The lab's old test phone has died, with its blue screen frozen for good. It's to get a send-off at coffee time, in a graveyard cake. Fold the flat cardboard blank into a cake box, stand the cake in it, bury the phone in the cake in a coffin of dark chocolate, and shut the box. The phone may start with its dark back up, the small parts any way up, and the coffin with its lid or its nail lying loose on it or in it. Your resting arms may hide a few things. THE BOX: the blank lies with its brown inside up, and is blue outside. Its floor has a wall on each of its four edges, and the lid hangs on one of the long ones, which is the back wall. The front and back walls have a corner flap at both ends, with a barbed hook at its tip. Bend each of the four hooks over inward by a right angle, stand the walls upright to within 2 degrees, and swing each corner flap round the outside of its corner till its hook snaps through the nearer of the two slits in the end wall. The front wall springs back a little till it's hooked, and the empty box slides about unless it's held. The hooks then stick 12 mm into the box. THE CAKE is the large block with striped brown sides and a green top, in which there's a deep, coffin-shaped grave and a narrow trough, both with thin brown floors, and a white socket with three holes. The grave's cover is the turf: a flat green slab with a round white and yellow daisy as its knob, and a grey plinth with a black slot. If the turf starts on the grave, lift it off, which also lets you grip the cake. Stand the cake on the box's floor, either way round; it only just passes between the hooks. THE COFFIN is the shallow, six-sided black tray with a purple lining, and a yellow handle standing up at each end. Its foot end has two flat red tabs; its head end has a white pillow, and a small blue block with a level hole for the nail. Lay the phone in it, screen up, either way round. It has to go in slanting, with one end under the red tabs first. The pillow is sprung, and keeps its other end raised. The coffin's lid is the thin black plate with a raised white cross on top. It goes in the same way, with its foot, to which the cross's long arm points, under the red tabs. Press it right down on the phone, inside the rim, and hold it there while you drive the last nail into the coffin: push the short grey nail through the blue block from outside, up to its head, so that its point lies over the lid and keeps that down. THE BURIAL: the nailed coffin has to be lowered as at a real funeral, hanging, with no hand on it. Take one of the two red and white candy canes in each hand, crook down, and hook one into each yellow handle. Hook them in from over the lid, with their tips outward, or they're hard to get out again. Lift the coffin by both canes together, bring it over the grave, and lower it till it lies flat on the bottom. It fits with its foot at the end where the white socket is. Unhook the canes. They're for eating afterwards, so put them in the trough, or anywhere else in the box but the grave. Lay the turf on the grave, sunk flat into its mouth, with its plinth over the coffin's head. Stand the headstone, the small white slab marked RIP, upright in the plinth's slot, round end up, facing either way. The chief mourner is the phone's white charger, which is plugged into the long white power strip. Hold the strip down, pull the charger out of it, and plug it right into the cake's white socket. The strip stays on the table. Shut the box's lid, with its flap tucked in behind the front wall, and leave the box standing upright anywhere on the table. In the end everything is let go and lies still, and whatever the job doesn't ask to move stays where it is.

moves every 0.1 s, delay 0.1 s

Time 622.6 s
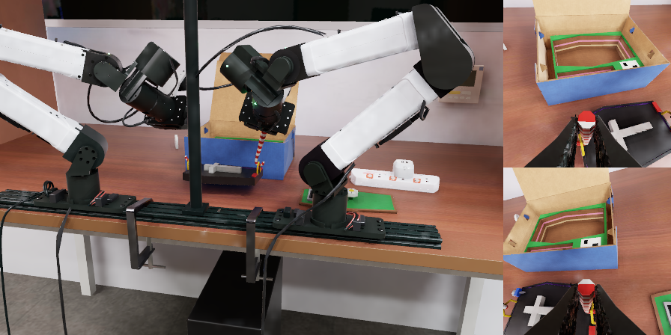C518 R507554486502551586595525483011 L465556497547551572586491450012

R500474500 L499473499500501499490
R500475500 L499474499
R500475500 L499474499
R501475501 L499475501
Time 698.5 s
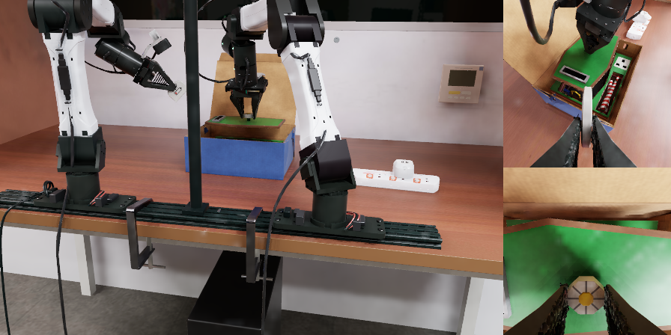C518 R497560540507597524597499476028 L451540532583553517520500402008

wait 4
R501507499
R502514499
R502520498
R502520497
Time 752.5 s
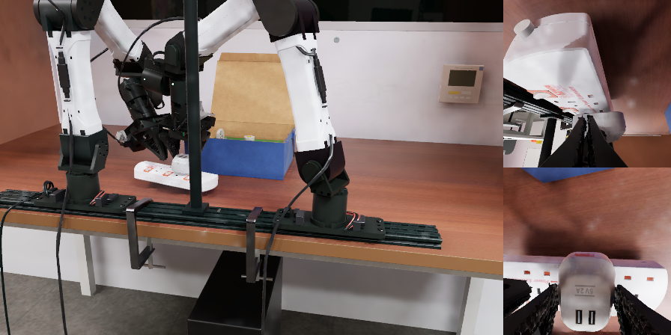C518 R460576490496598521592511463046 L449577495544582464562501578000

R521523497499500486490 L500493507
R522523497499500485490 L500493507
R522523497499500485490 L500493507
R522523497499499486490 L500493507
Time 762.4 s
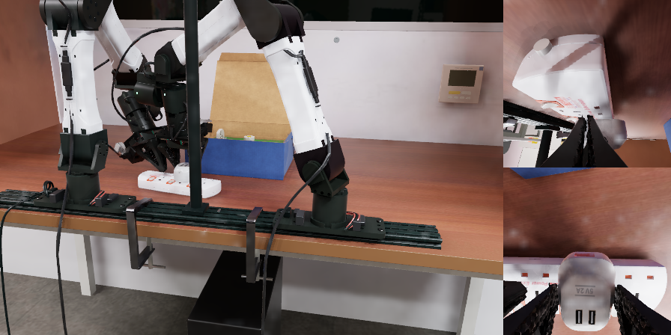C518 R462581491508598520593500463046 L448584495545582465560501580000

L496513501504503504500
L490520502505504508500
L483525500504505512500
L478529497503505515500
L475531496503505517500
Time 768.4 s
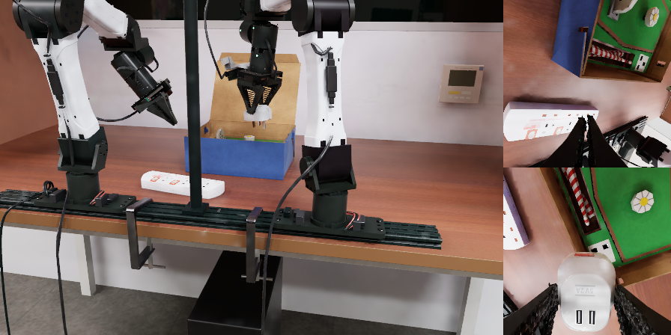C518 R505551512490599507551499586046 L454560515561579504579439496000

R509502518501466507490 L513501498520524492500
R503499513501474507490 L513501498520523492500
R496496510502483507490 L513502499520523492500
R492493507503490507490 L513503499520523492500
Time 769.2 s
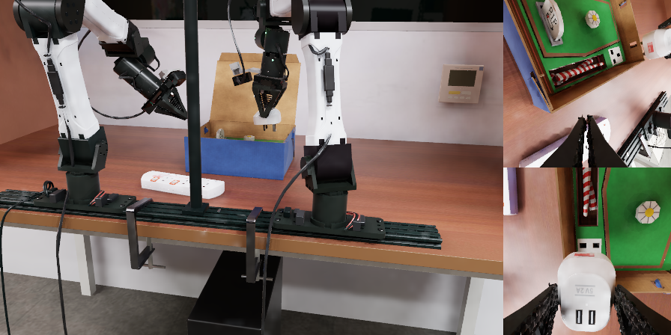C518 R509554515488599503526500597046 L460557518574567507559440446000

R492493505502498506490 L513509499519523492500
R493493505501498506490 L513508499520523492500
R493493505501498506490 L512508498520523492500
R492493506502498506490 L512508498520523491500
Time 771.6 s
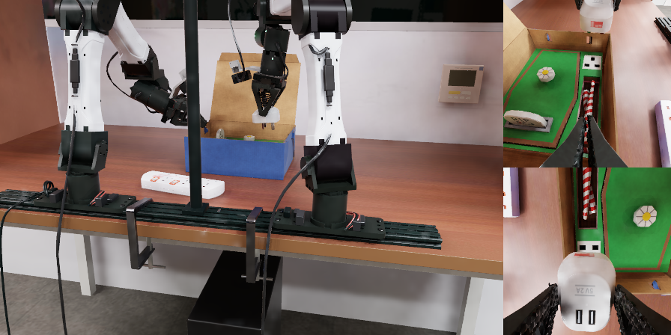C518 R508553516486599503525500597046 L471562525589544485483501401000

R495496504501499504490 L505502496500503498500
R496497503501499504490 L505502497501503498500
R496497503501499504490 L505502497501503498500
R496497503501499504490 L505502497501503498500
R496497503501499504490 L505502497501503498500
R496497503501499504490 L505502497501503498500
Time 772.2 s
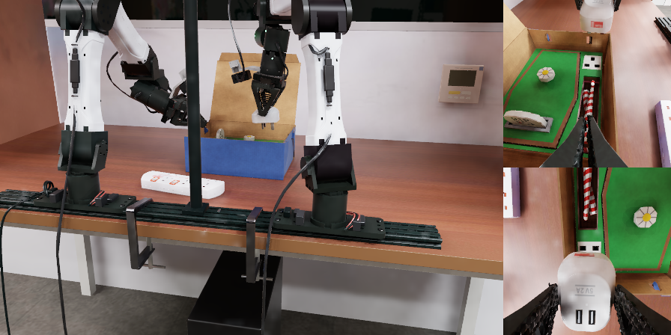C518 R508553516486599503525501597046 L471562525589544485483501401000

R497497503501499503490 L505502497501503498500
R498497503 L505502497500503498500
R499497503 L503501498
R499497503
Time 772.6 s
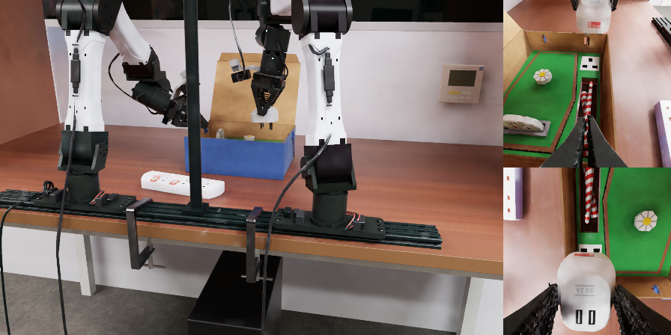C518 R507553516483599503524501597046 L472563525589543483481501402000

R499498503
R499498503
R499498503
R499498503
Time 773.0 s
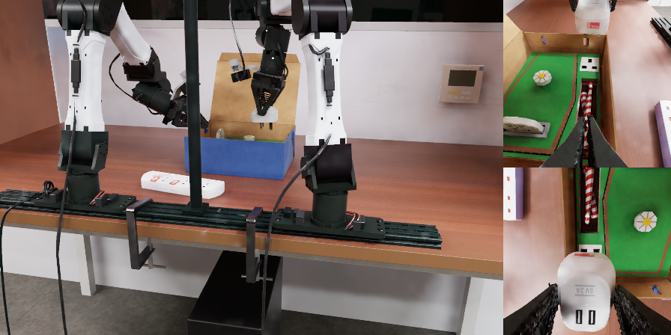C518 R507552516483599503524501597046 L472563525589543483480502402000

R499498503
R499498503
R499498503
R499498503
R500499502
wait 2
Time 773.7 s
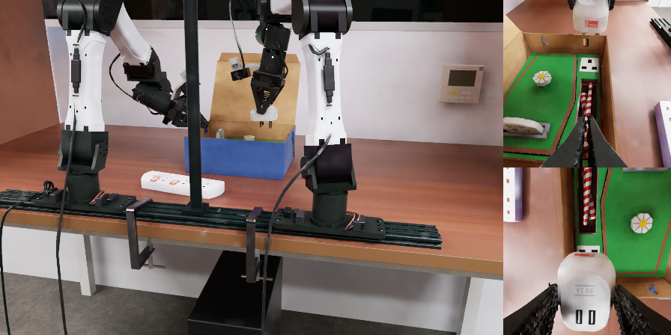C518 R507552516483598504524500597046 L472563525589542483480502402000

hold
R500500500
R498499501501500502490
R498498501
R498498500
R499498498
R500498498
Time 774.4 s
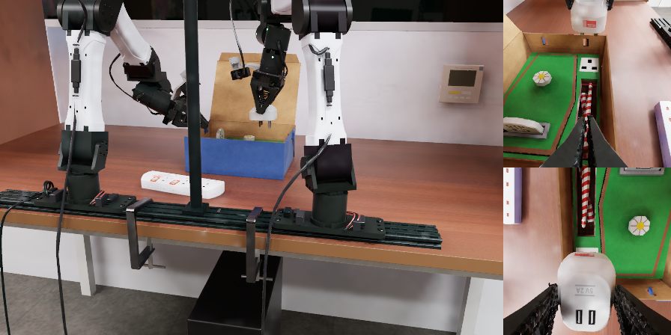C518 R507552517481598505524500597046 L472563525589542483480502402000

R500498498
R500498498
R500498498
R500498498
R500498498
R500499499
R500499499
R500499499
R500499499
R500499499
hold
R501505499
R501512500
R502519499500500501490
R503522496
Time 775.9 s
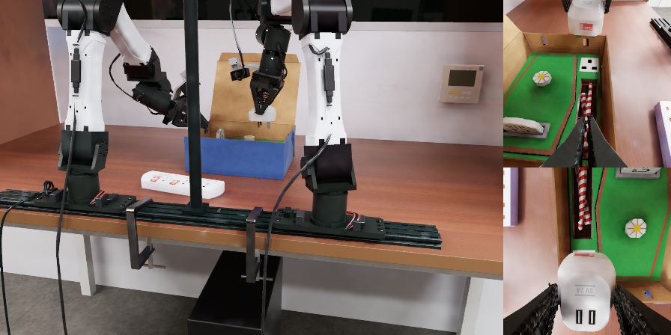C518 R506554518480598506524498597046 L472563525589542483480502402000

R503521495
R502519495
R502513494
R502512494
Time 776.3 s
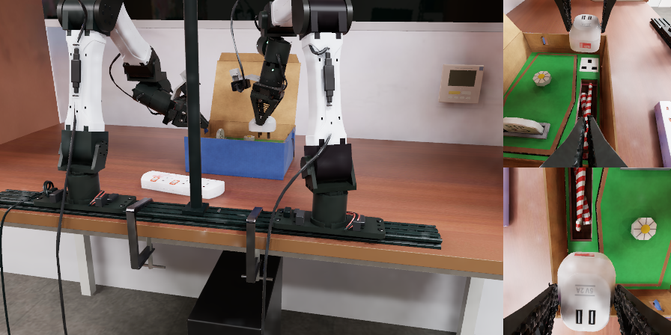C518 R507560518480598506524499597046 L472563525589542483480502402000

R502512496
R502512495
R502509495
R502509495
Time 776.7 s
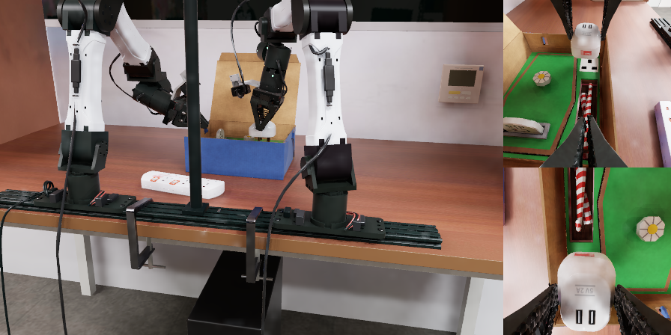C518 R507563518480598506524499597046 L472563525589542483480502402000

R502510496
R503512495
R503512495
R503509495
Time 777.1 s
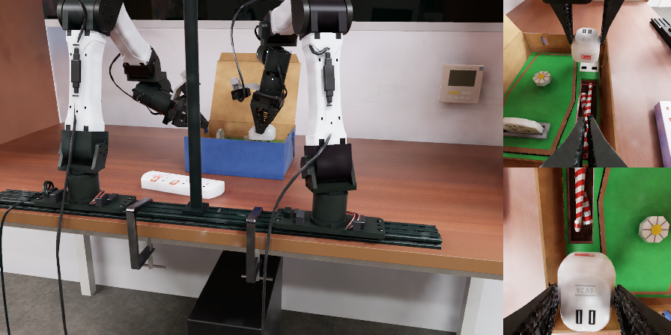C518 R507565518480598506524499597046 L472563525589542483480502402000

R502507495
R502505495
R502505495
R502505495
R502505495
R502505495
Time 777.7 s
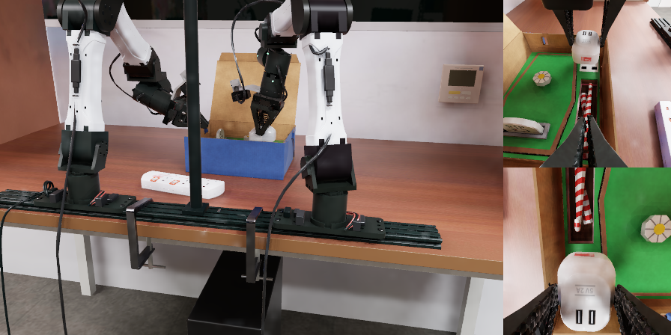C518 R507566518480598506524499597046 L472563525589542483480502402000

R502503497
hold
hold
hold
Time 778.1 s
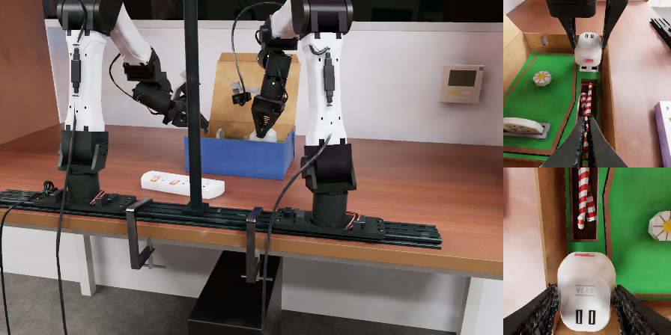C518 R507567517480598505524500597046 L472563525589542483480502402000

hold
R500502499
R500505499
R500506499
R500506499
R500507500
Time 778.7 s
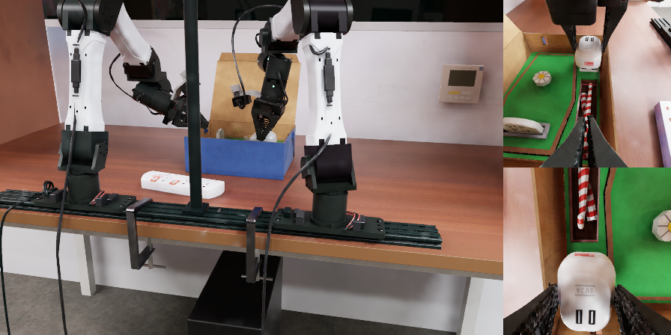C518 R507569517480598505524500597046 L472563525589542483480502402000

R500507500
R500508500
R500509500
R500510500
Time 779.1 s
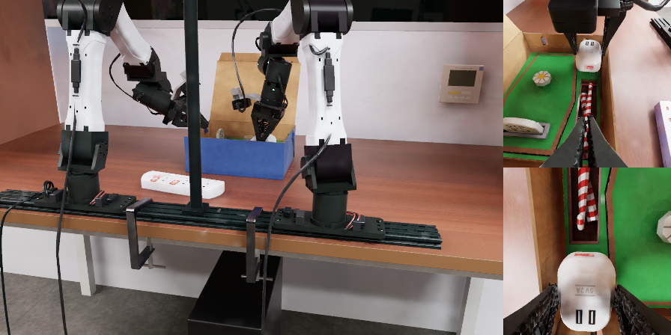C518 R507571517480598505524500597046 L472563525589542483480502402000

R501510500
R501508500
R501506500
R501505500
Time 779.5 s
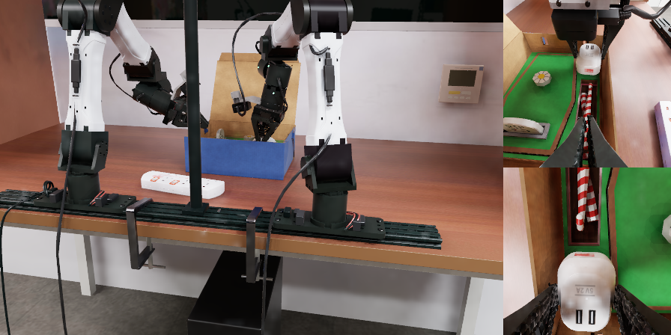C518 R507573517479598506524499597046 L472563525589542483480502402000

R501504500
R501504500
R501504500
R501504500
R501504500
R501504500
R501504500
R501503500
R501503500
R501503500
R501503500
R501503500
R501502500
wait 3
R504510495496500497490
R507518489493500495490
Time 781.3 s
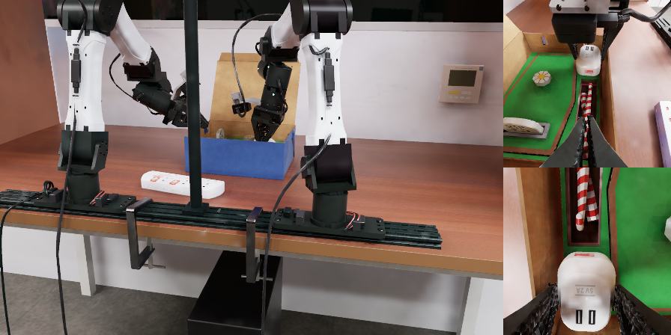C518 R507573517480598505524500597046 L472563525589542483480502402000

R509522485491500494490
R512527481489500492490
R514533477487500491490
R516538472484500490490
R516538472484500490490
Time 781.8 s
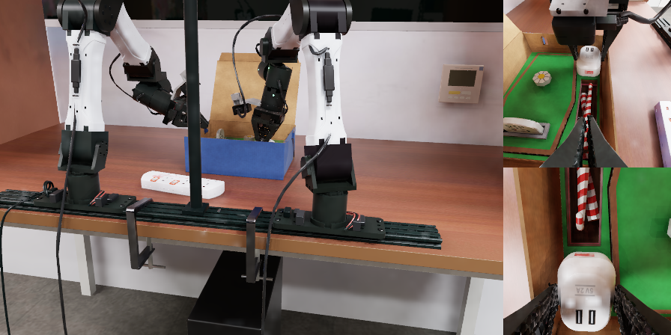C518 R507574517479598505524501597046 L472563525589542483480502402000

R516537473485499489490
R516537473485499489490
R516537473485499488490
R511528480489499491490
R507519488494499493490
R503510494498499496490
R500500501501499498490
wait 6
R502501500
R502502500
R502501500
R502501500
R502501500
R502501500
R502501500
R502501500
R502501500
R502501500
R502501500
R502501501500500499514
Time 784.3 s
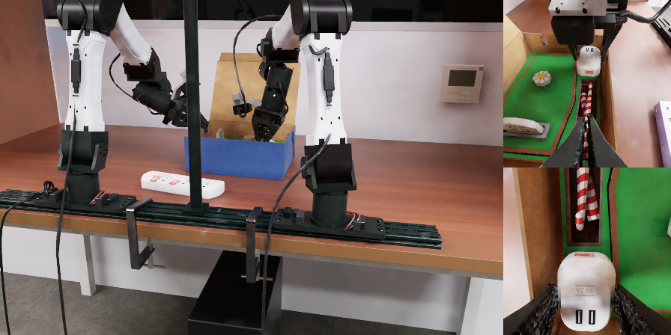C518 R507574517478598504524501597046 L472563525589542483480502402000

R502501501500500499508
R502501502500500499506
R498499501
R496497501
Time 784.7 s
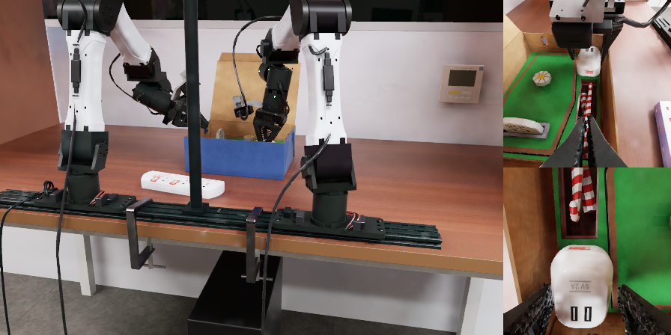C518 R509575517483598505524500597053 L472563525589542483480502402000

R495496501500500503500
R494496501500500504500
R495496502501500504500
R494496502501500504500
R495496500500500503500
R495496500500500503500
R495496501500500504500
R495496501500500504500
R495496501500500504500
R494496501500500504500
R494496501500500504500
R494496501500501504500
R494496501500501504500
R494496501500501504500
R495490502500501504500 L492494502501500500540
R496485502500501504500 L483487505501499500540
R495479504501500504500 L487474511507499501528
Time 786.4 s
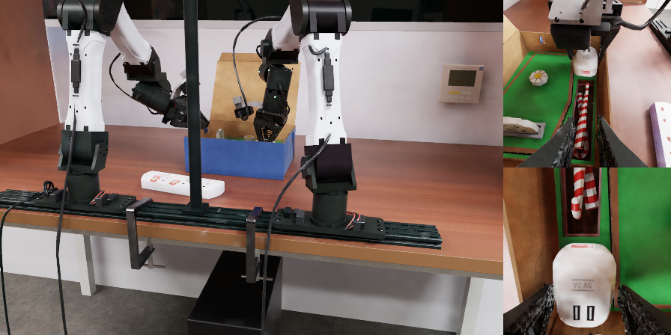C518 R509575517484599503524501597053 L472562523588543481480498402028

R494477506502500504500 L493464517512499501506
R494476506503500504500 L499459514513499502500
R494474506503500504500 L500454513514499502500
R494471505503500504500 L500451512513498503500
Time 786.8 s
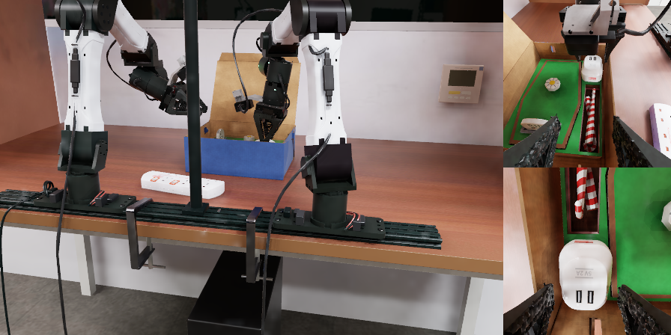C518 R509570517484599502524502597053 L470552528588544484481504402045

R493469506504500504500 L500452512512497503500
R491464499504501504500 L503448515514496505500
R488460491504501503500 L505442518516496506500
R481464480504502502500 L505444518517495506500
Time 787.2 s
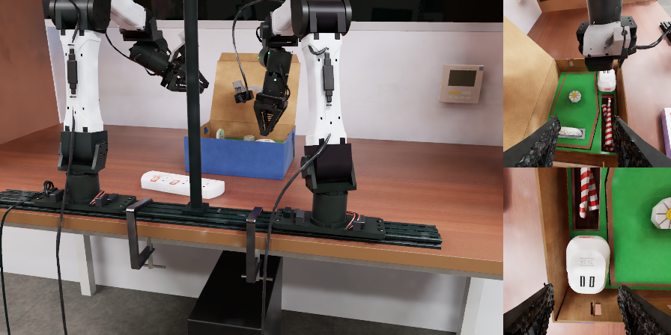C518 R509565516485599500524504597053 L471537533587548492482516403045

R475469474506503502500 L504451517516495506500
R474477468505505501500 L503458515514495506500
R483487472502506500500 L501470510510496505500
R481495474500508499500 L501475512510495505500
